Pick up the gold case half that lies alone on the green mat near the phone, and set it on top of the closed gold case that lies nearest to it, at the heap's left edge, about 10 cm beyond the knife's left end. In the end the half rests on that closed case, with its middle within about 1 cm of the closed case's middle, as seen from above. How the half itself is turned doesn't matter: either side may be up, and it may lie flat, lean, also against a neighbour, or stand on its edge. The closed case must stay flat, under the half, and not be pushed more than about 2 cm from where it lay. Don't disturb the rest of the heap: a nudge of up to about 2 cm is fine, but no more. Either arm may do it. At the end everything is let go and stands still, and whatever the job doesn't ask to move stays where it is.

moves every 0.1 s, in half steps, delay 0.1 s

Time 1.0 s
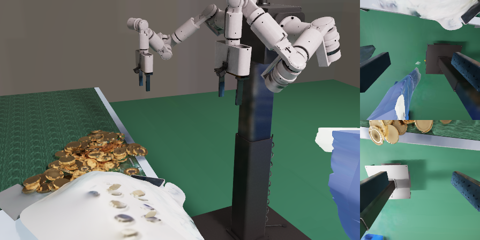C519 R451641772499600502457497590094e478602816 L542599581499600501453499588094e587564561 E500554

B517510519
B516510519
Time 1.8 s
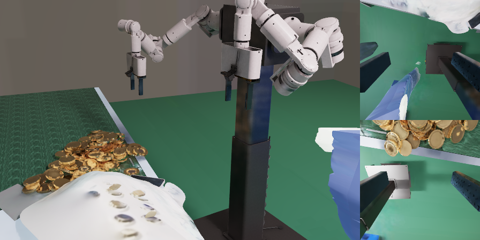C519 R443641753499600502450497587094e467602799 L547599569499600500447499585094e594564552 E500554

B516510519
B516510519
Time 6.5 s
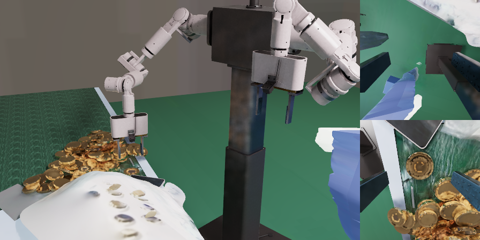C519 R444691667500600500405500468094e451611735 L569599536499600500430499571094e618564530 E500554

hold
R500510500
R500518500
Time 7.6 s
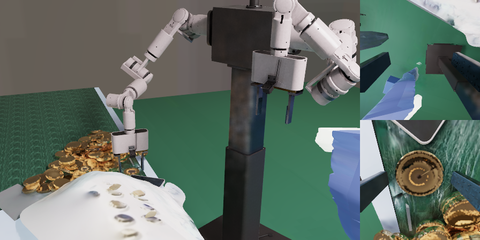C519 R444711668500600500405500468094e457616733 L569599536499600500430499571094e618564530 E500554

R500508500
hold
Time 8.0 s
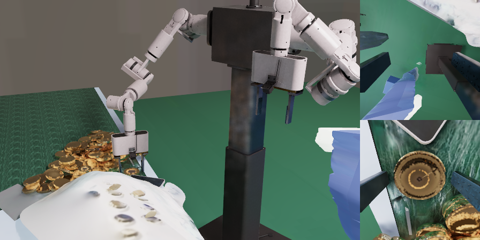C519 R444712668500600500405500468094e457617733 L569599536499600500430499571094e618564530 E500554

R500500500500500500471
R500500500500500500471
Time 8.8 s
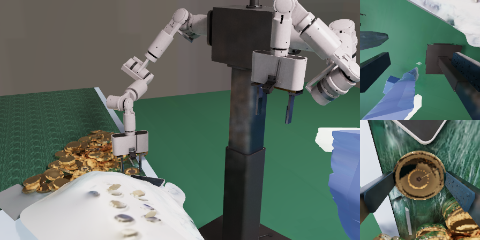C519 R444712668500600500405500467072e457617733 L569599536499600500430499571094e618564530 E500554

R494466500
R487452502
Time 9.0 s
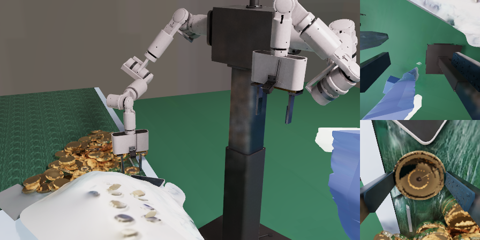C519 R444710668500600501405500467072e456616733 L569599536499600500430499571094e618564530 E500554

R465468502
R446488504
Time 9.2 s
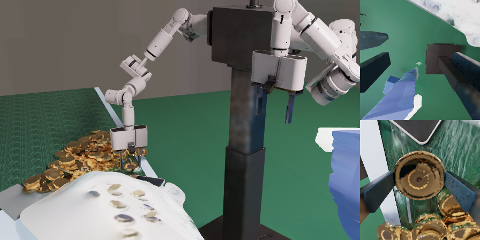C519 R443706668500600501406500467072e455615734 L569599536499600500430499571094e618564530 E500554

R453498503
R462502500
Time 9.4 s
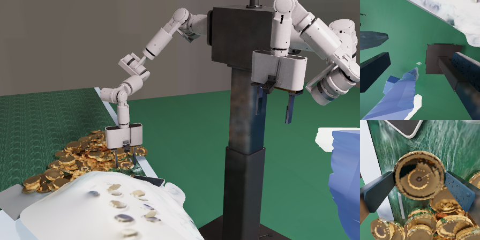C519 R436704669500600501406500467072e453613733 L569599536499600500430499571094e618564530 E500554

R475502501
R484500502
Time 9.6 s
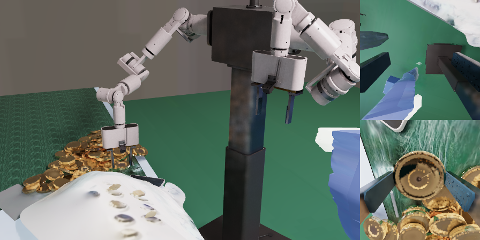C519 R433704669500600501406500467072e452612732 L569599536499600500430499571094e618564530 E500554

R493500502
hold
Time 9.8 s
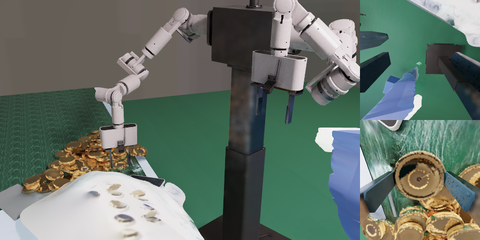C519 R431704669500600501406500467072e452611732 L569599536499600500430499571094e618564530 E500554

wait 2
R496502502
R493502504
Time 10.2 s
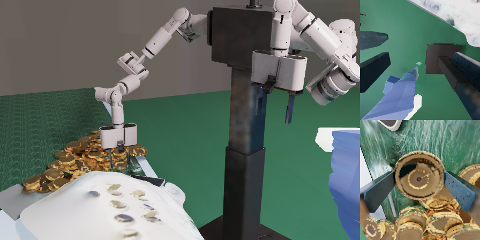C519 R431704669500600501406500467072e451611732 L569599536499600500430499571094e618564530 E500554

R485504510
R478506515
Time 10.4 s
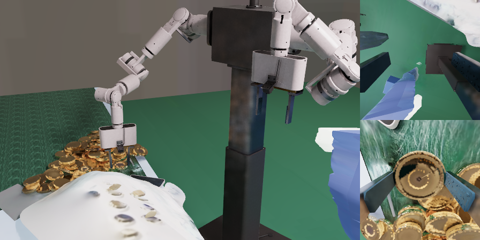C519 R430704670500600501406500467072e451611732 L569599536499600500430499571094e618564530 E500554

R474508519
R469508521
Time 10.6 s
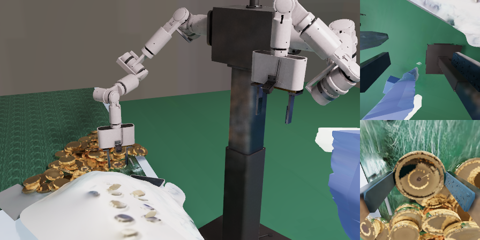C519 R427705671500600501406500467072e450611733 L569599536499600500430499571094e618564530 E500554

R469504521
R475502518
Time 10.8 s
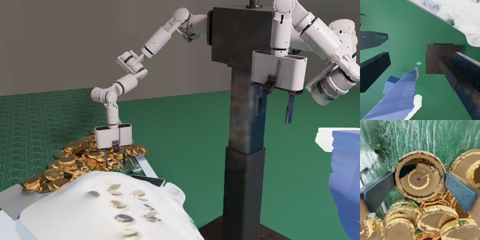C519 R424706674500600501406500467072e450610734 L569599536499600500430499571094e618564530 E500554

R481502515
R483500512
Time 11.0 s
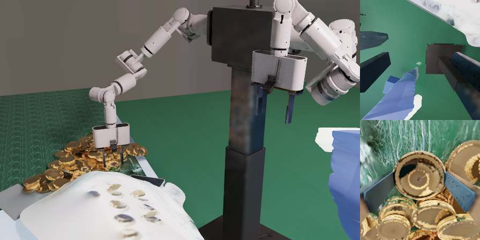C519 R422706675500600501406500467072e449610735 L569599536499600500430499571094e618564530 E500554

R487500507
R493500504
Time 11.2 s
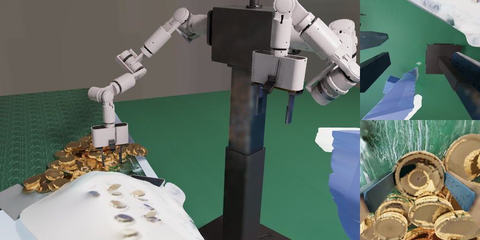C519 R420706676500600501406500467072e448610736 L569599536499600500430499571094e618564530 E500554

hold
hold
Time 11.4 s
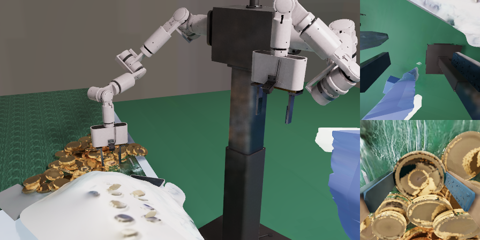C519 R419706677500600501406500467072e448609736 L569599536499600500430499571094e618564530 E500554

hold
hold
R500500500499500501514
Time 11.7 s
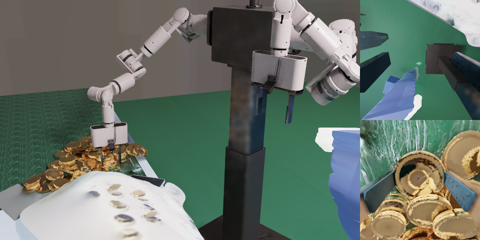C519 R419706677500600501406500467072e448609736 L569599536499600500430499571094e618564530 E500554

R500500500499500501512
R500502500500500500505
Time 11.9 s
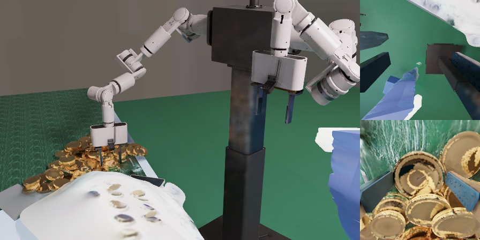C519 R419706677499600500405499467081e448609736 L569599536499600500430499571094e618564530 E500554

hold
hold
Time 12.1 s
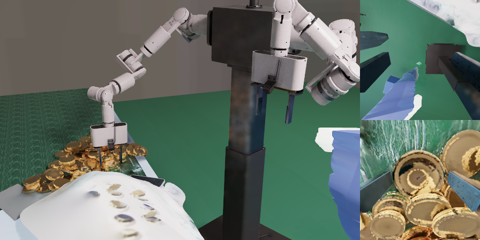C519 R419706677499600500405500467084e448609737 L569599536499600500430499571094e618564530 E500554

hold
R500492500500500500510
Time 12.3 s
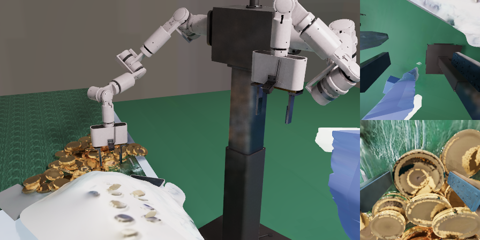C519 R419706677499600500405500467084e448609737 L569599536499600500430499571094e618564530 E500554

R500482500500500500510
R500464500
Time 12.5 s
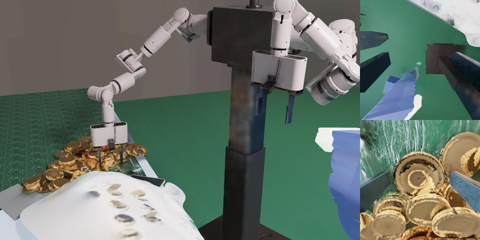C519 R419705677499600500405499467089e448609737 L569599536499600500430499571094e618564530 E500554

R500450500
R499436501
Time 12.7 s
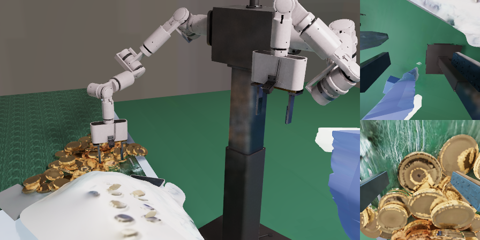C519 R419700677499600500405499468093e446608738 L569599536499600500430499571094e618564530 E500554

R499428501
R497436500
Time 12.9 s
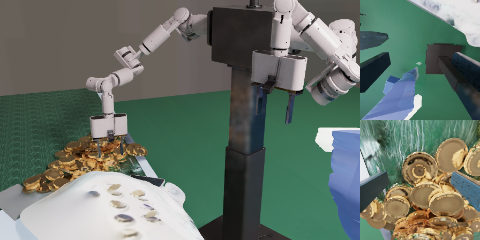C519 R419693677499600500405499468093e444606740 L569599536499600500430499571094e618564530 E500554

R499444501
R499454501
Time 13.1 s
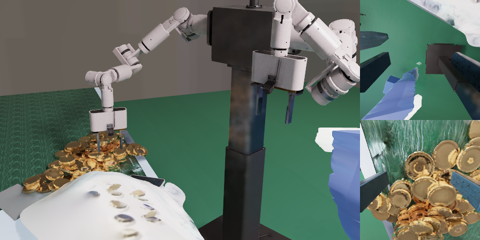C519 R419688677499600500405499467093e443605740 L569599536499600500430499571094e618564530 E500554

R500464500
R500476500
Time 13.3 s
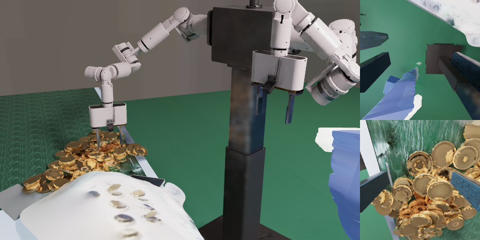C519 R419682677499600500405499467093e441603741 L569599536499600500430499571094e618564530 E500554

R499486501
R500494500
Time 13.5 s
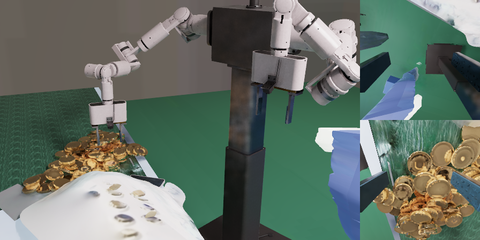C519 R419679677499600500406499467093e441602741 L569599536499600500430499571094e618564530 E500554

hold
hold
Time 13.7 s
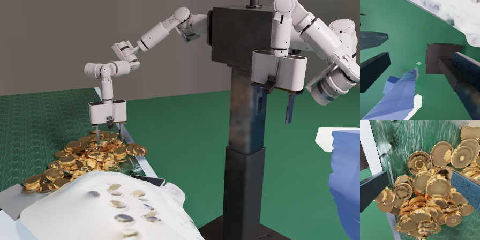C519 R419679677499600500405499467093e441602741 L569599536499600500430499571094e618564530 E500554

hold
hold
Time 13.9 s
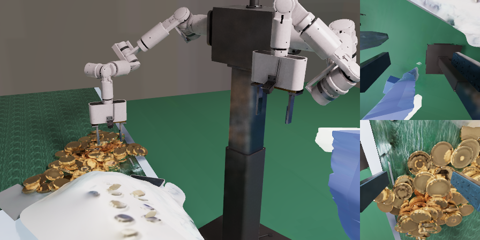C519 R419679677499600500405499467093e441602741 L569599536499600500430499571094e618564530 E500554

hold
hold
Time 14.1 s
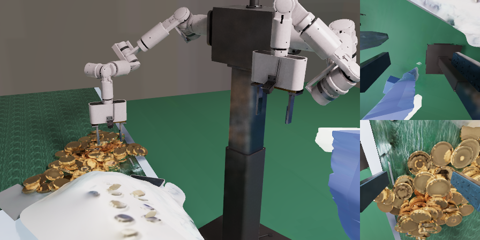C519 R419679677499600500405499467093e441602741 L569599536499600500430499571094e618564530 E500554

hold
hold
